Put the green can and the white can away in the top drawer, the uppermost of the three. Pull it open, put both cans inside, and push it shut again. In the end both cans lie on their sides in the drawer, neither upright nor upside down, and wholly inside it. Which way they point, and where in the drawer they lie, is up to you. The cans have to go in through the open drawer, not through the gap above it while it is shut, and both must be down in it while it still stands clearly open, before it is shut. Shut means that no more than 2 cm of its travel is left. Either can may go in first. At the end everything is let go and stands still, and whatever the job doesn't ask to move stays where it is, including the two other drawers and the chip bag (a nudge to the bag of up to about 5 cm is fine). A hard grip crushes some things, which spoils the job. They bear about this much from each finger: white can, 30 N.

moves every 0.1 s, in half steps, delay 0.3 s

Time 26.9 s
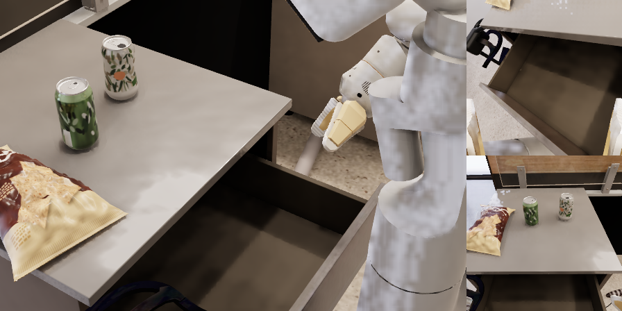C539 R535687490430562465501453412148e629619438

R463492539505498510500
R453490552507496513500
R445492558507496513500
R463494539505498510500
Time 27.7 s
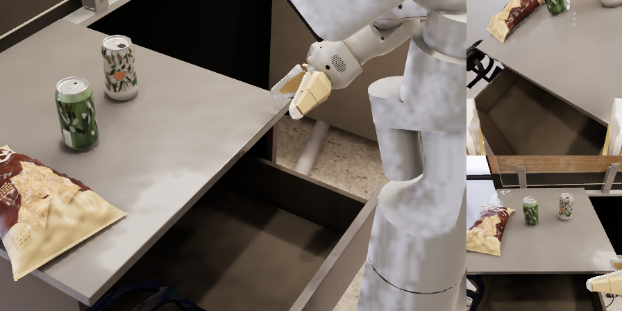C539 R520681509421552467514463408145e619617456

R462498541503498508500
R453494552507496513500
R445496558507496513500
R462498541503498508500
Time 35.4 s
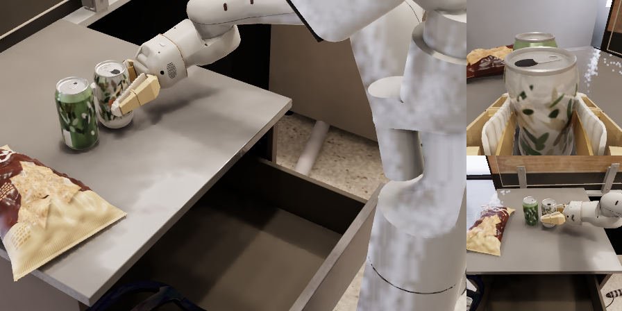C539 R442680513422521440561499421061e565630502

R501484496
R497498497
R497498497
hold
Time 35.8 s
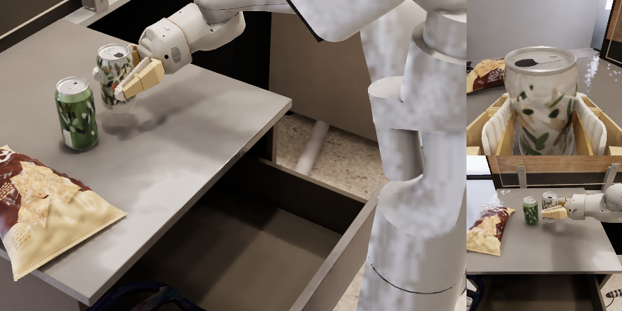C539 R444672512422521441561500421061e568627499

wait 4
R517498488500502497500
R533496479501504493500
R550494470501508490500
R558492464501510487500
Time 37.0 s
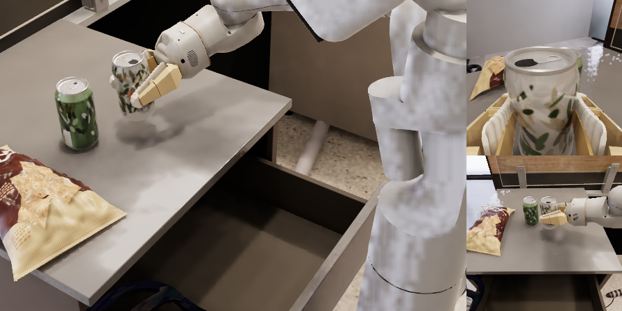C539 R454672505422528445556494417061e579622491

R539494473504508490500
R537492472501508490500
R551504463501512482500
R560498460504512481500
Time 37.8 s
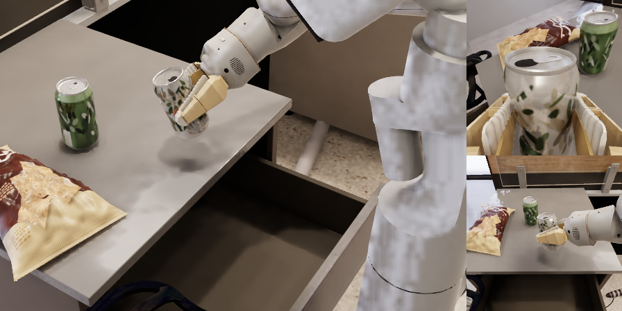C539 R476672491424550458538482409061e604617471

R561500461502514480500
R561500461502514480500
R563502463504514479500
R563504463502514477500
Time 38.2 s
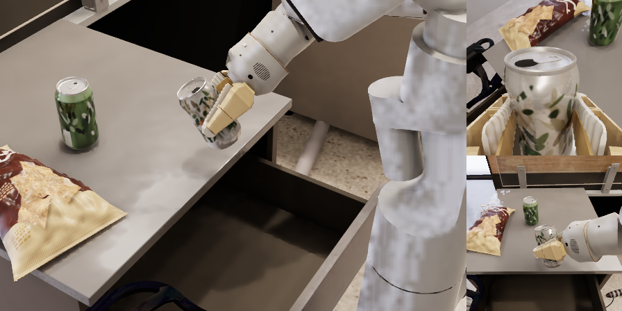C539 R489672483430562466525477406061e616617460

R556504464502512480500
R554514466502514477500
R558522464502518472500
R539516476504512481500
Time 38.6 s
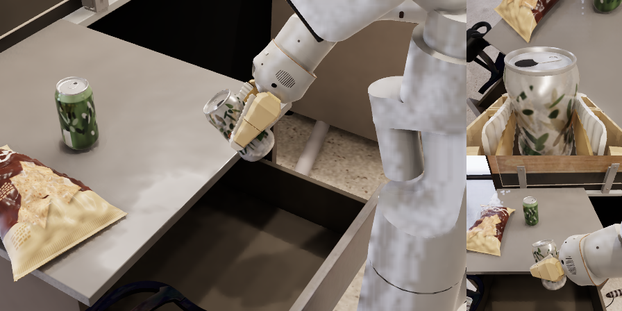C539 R501673475438574473512475404061e624619449

R531526482504512481500
R538546481501518470500
R531560482500520467500
R521568487502518469500
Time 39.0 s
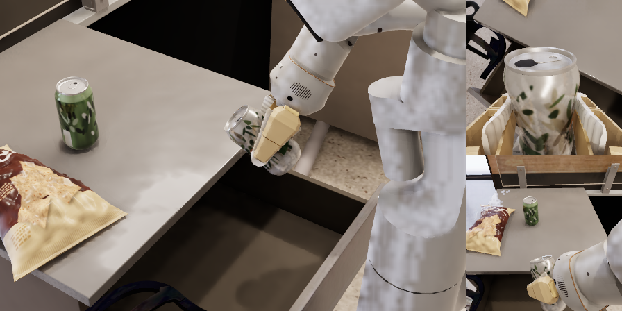C539 R511677469449583480497476403061e627619441

R511546494499510480500
R506548497499510480500
R506566500501516473500
R506554497499510480500
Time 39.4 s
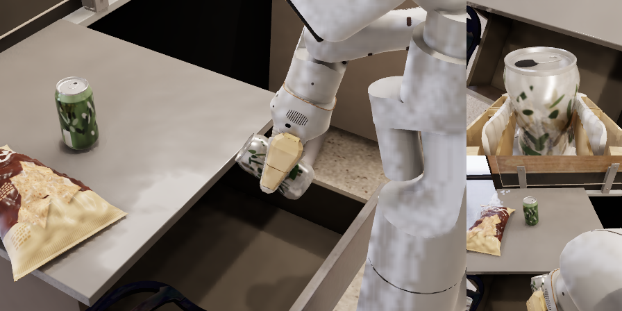C539 R516688466465593487479479404061e624618439

R504556498499510480500
R506568500501516473500
R504556496498510479500
R504556496498510479500
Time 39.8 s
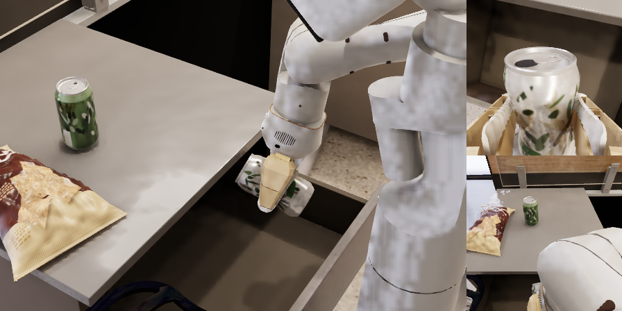C539 R517698466478597491467484407061e619617445

R507568498501516473500
R504556493498508479500
R503556494498506482500
R504568498499512477500
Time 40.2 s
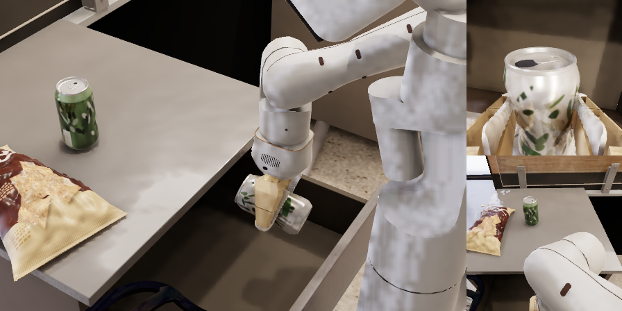C539 R518710466493600493454491411061e610616454

R507568496498510479500
R504570496498504487500
R501574496
R504576496
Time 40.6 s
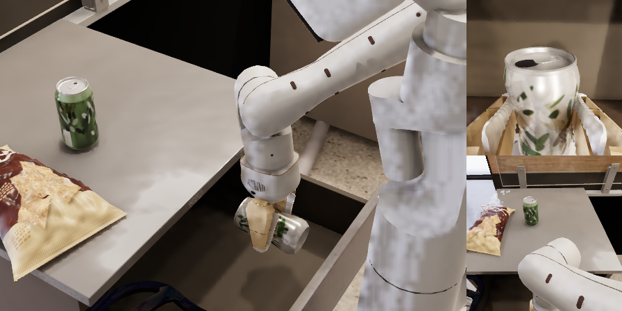C539 R519722466507600493446498416061e599616466

R506552497
R504546498
R501548499
R504548496
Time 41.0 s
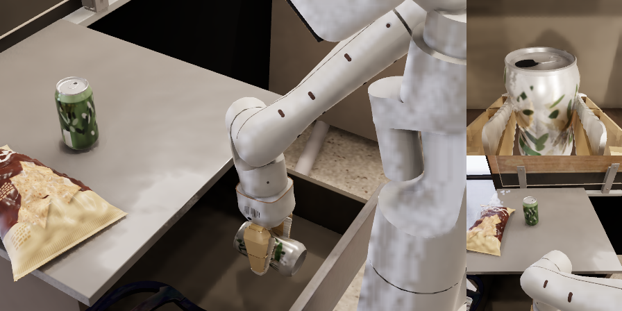C539 R519735466510599493445500417061e590618475

R503540497
R503532497
R503522497
R503518497
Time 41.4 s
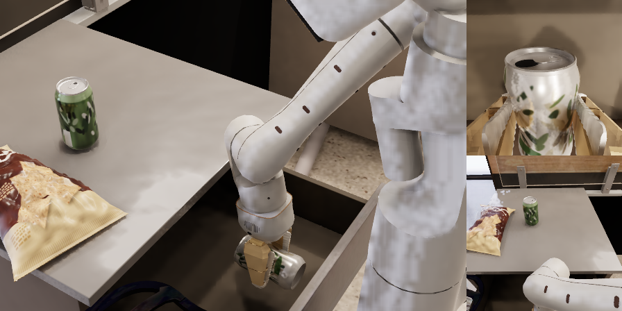C539 R519744466510599493445500417061e585619479

R501518499
R501518499
R503516497
R503514497
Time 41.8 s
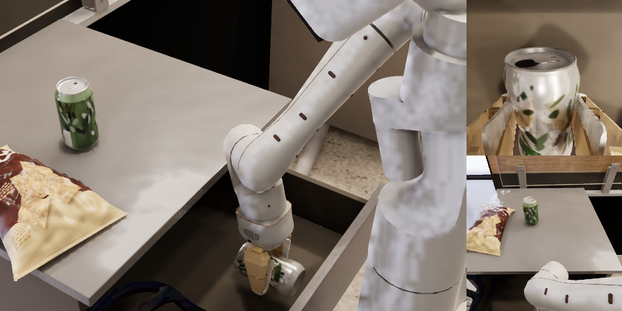C539 R519748466511599493445500416061e582620481

R501512499
R501512499
R503510497
R503506497
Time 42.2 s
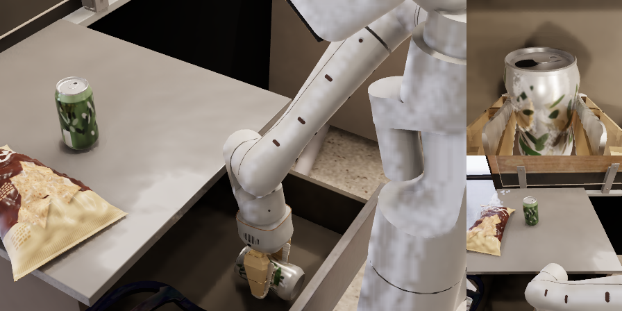C539 R519750466511599493445500416061e580620483

R501504499
R501504499
R501504499
hold
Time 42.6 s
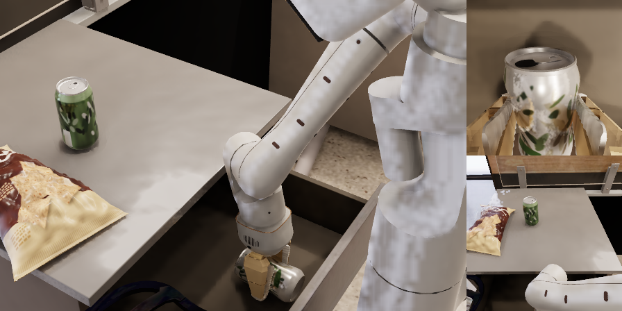C539 R519752466511599493445500416061e579621484

R501506499
R500510500
R500510500
R500508500
R501508501
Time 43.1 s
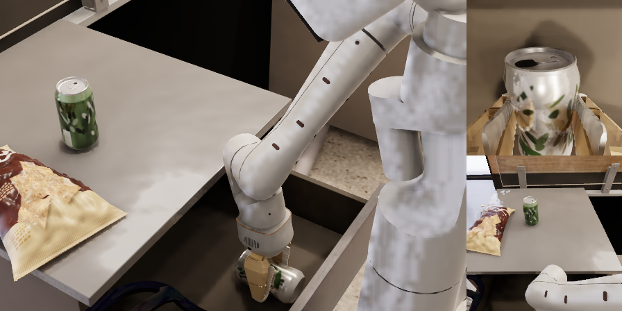C539 R519753465511599493445500416061e579621484

R501510501
R500510500
R500508500
R501510499
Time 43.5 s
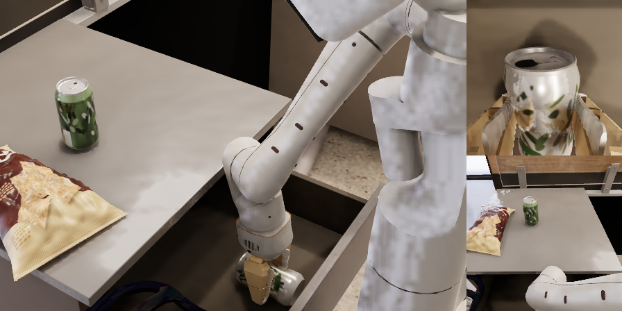C539 R519754465511599493445500416061e577621485

R500500500
R500500500
hold
hold
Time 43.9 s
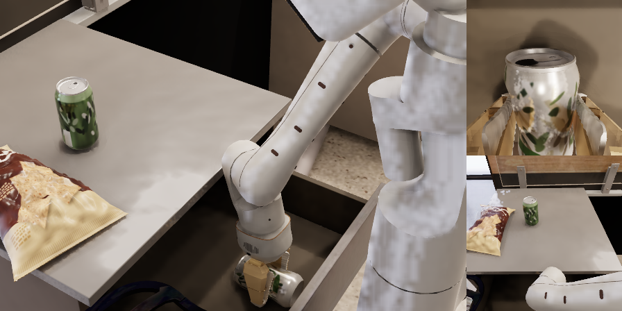C539 R519756465511599493445500416061e576622486

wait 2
R499500501500500500536
R500500500500500500536
R500500500500500500523
R500500500500500500505
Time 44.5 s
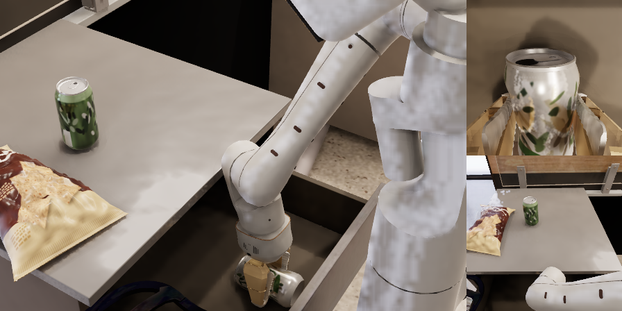C539 R519756465511599493445500416067e576622486

hold
hold
hold
R500480500
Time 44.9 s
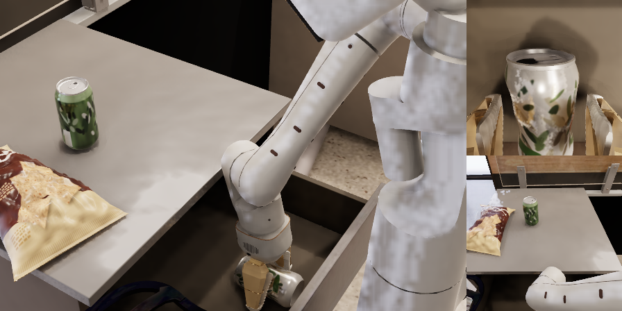C539 R519756465511599493445500416096e576622486

R499460501
R496426504
R495402506
R490388510502500507500
R490384510502498510500
R491382516502494516500
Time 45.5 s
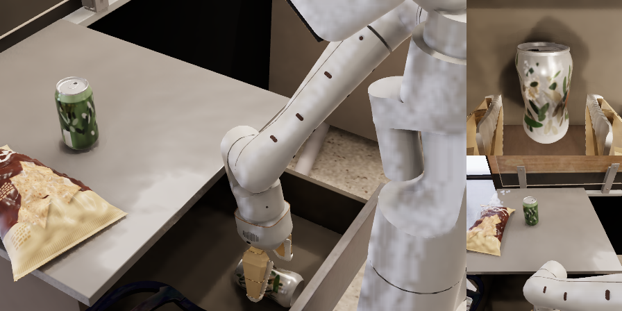C539 R519745465512599492446500416096e583620481

R491382521501490523500
R491382524501490525505
R489382526502490527505
R484386532502486530505
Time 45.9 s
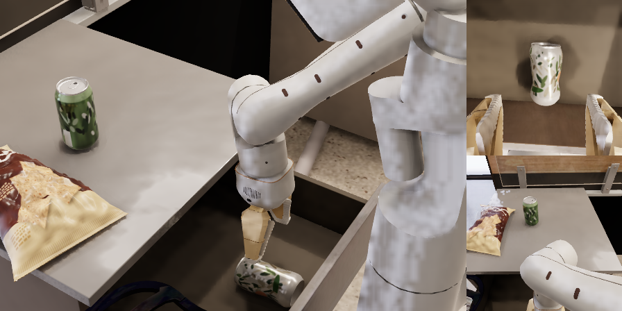C539 R517722467505600492451495413096e598616468

R480390536501484531500
R470408543500484533505
R462424549500484533500
R458448551498484531500
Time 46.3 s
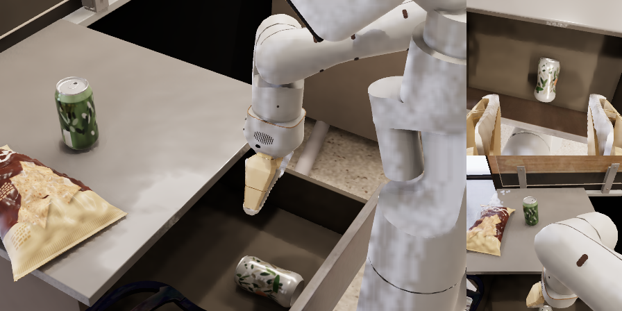C539 R513698473486599491463486408102e611616456

R458466551498486528500
R469482539499490518500
R466490539499490518505
R456492547496486524505
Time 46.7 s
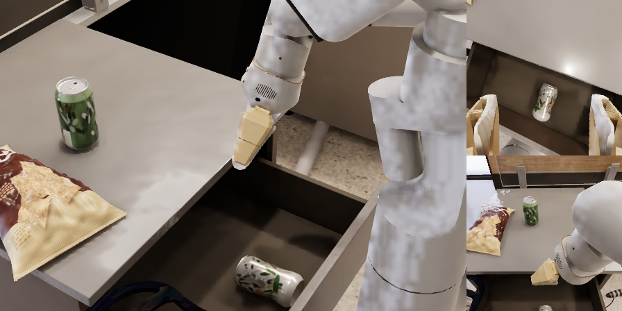C539 R505684482464593487481479404105e614616455

R464498543498490520500
R463498545498490520500
R455494548498486523500
R463498545499490518500
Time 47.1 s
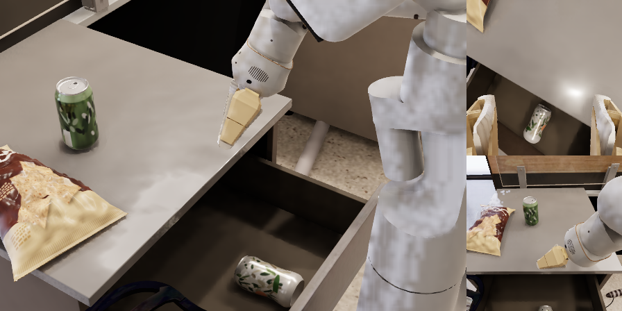C539 R497682490452586482494476403110e611616460

R462500544498488520506
R455496551496486524506
R462500546496490519500
R463500545498490520500
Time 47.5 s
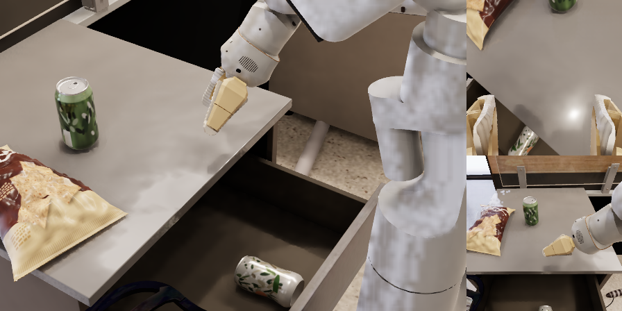C539 R488680499441577477507476403111e606617467

R455496551499486524500
R463500548499490518500
R462500546496490519506
R458496551496486524506
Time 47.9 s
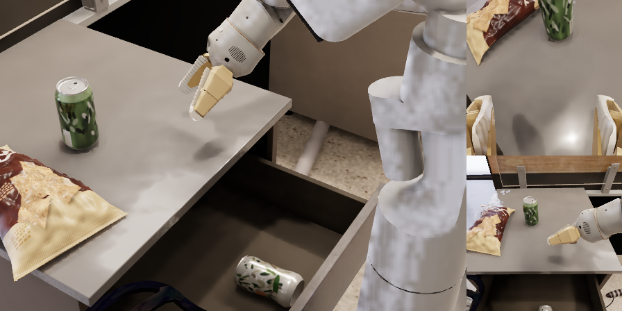C539 R478678507431566469522478405115e601619477

R463504545498490520500
R457506537496488521500
R444498533497482530500
R441510516495480531505
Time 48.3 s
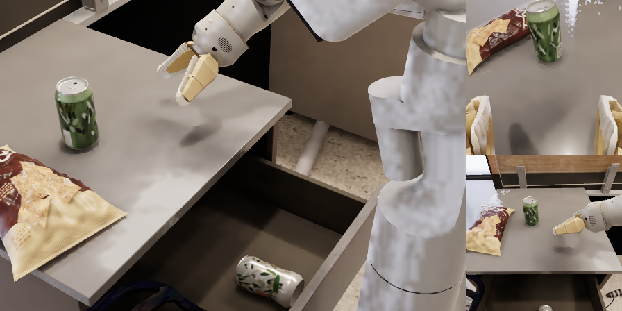C539 R470677517425554462534482408120e594624489

R448514497497482527505
R467512494498490517500
R476508491498492514500
R478504488498492514500
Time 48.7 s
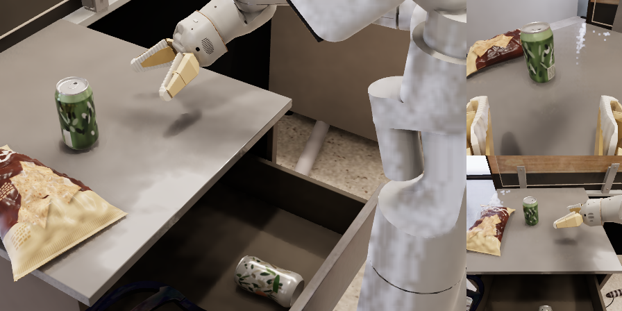C539 R458677520421537451549490414124e587632501

R480508486498494511500
R484506488499494510500
R487504490500496508500
R491502495500498506500
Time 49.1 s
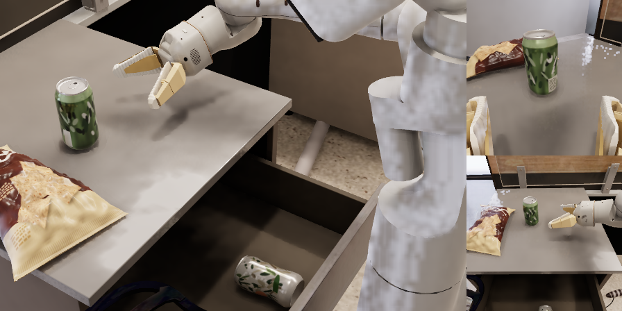C539 R453678517421528445556495417125e584638507

R494502497499498504500
R494502497499498504500
R494502497500498506500
R493500496500498506500
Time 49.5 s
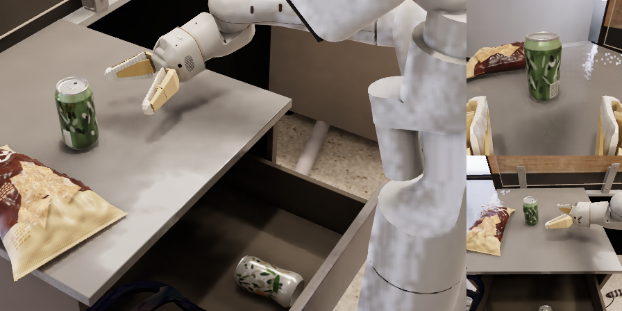C539 R450679515422524443559498419125e583640510

R493500496499498504500
R496500499
hold
hold
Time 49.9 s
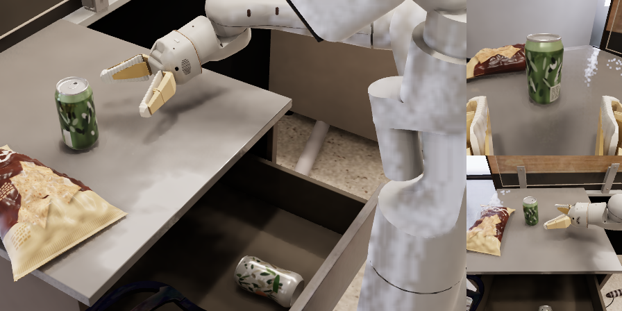C539 R448680514422522441560499420125e582642511

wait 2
R487502490
R474502478
R456504462500498500496
R448506453
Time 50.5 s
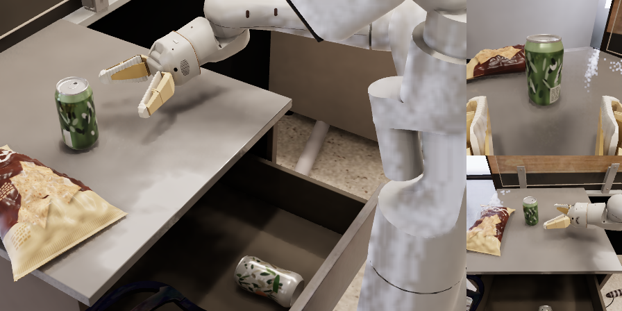C539 R448679514422521441560500420125e581642512

R459504462
R459504462500498500493
R449506458500498500494
R461506460
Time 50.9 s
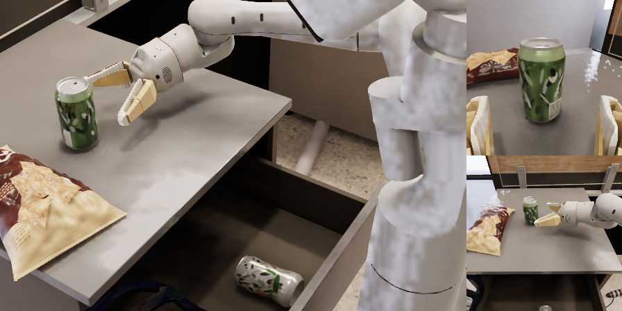C539 R439680508422520441560500420122e576643512

R472506471
R475504477
R484504482501500499491
R494504492501500499491
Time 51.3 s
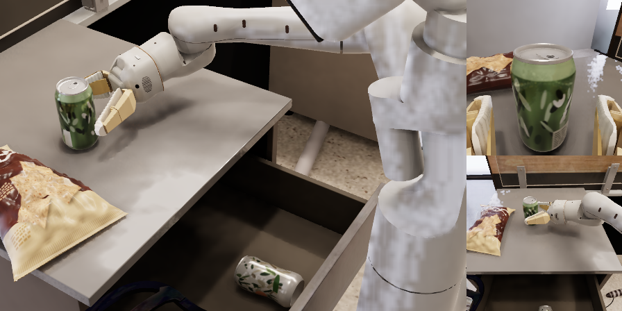C539 R431680501422520441561500420116e570643513

R500502497500498500482
R500500497500498500482
R500500497500500500482
R500502497501500499482
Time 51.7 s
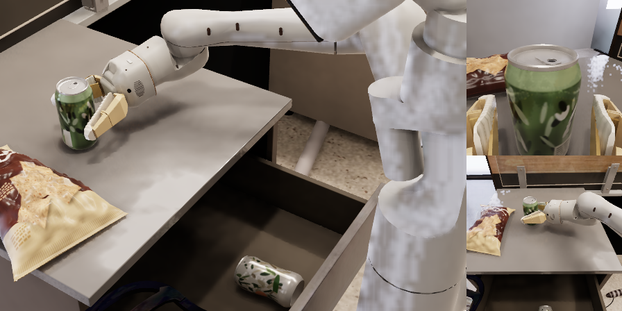C539 R428681499422520441560500420105e568643513

R501500499501500499482
R501498499500500500482
R501500499500500500482
R501500499500500500482
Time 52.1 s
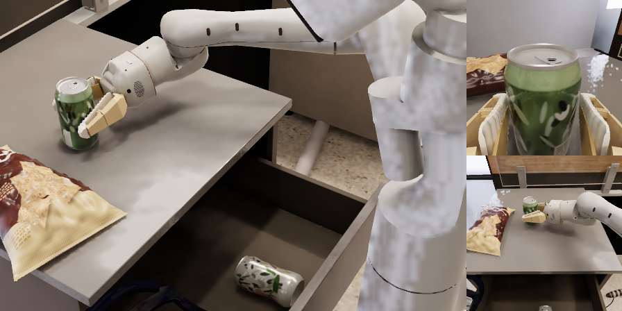C539 R428681499422520441560500420077e568643513

R500500500500500500491
R500500500500500500491
R506486500500500500491
R510470498
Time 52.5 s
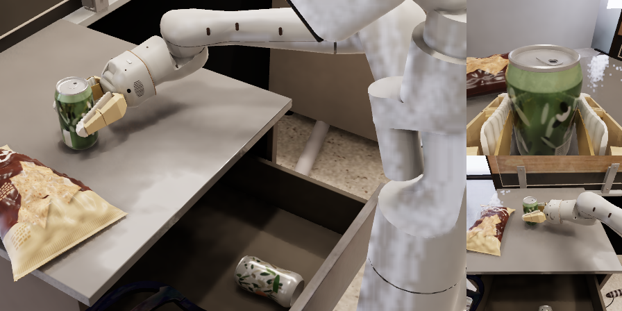C539 R428681499422520441561500420069e568643512

R514448500
R517432500
R509450503
R502474504
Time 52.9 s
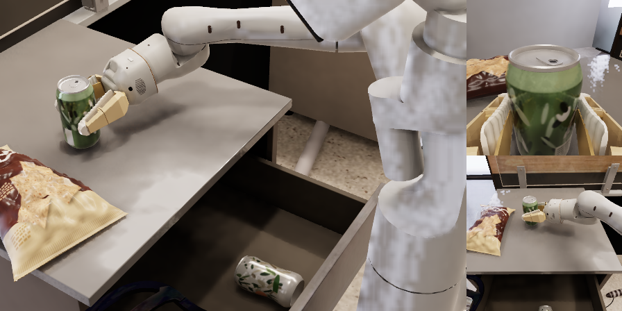C539 R430679498423521440561499421069e569642511

R500490503
R499490501
R499490501
R499490501
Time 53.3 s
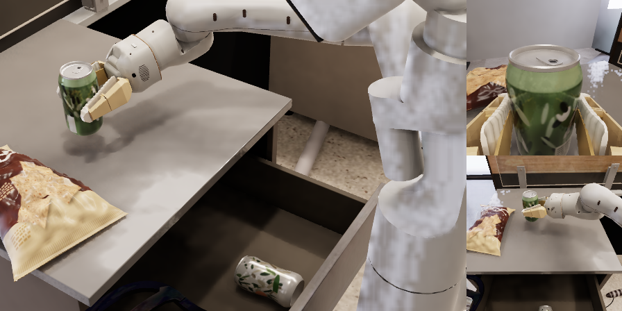C539 R431673498422521441561500421069e571639509

R500494500
hold
hold
hold
R517498500500504494490
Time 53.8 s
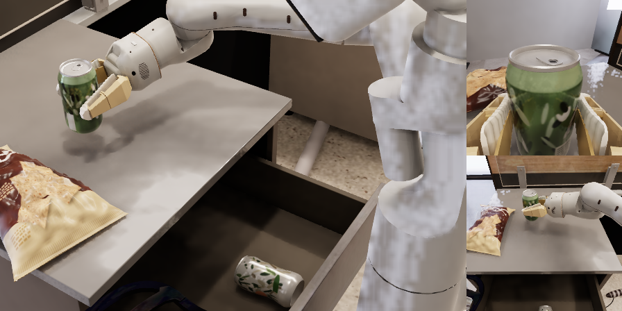C539 R431671498422521441561500420069e572638508

R535496498500506489490
R557496498502510483490
R571498498502512480490
R568496498504512481490
R566498497504512481490
R571500495502514480490
